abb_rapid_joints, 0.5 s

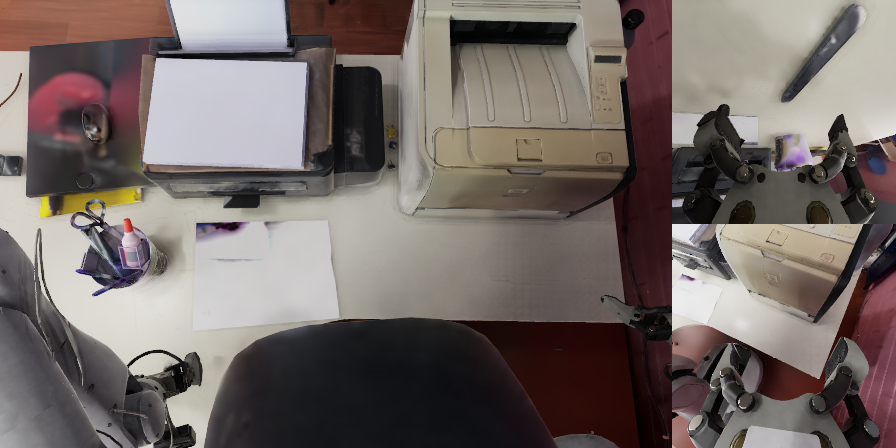R joints -125 -63 166 -130 3 -37 79, 248 -444 316, 74 32 -59, 37 -93 -4, 121. L joints 162 61 -80 -138 106 -8 -53, 125 344 45, 21 10 -97, -23 97 5, 121. Camera 188 5 1017, 23 -1 -97, -4 -100 0
T_ROB_R: MoveAbsJ [-125.3,-62.6,166.2,-129.7,3.2,-37.4,79.3], vmax, fine, tool0;
T_ROB_R: g_MoveTo 120.6;
T_ROB_L: MoveAbsJ [162.1,60.8,-80.4,-137.8,106.3,-8.2,-53.2], vmax, fine, tool0;
T_ROB_L: g_MoveTo 120.6;

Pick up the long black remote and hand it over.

T_ROB_L: MoveAbsJ [163.6,79.1,-67.4,-137.9,123.8,-2.0,-47.6], vmax, fine, tool0;
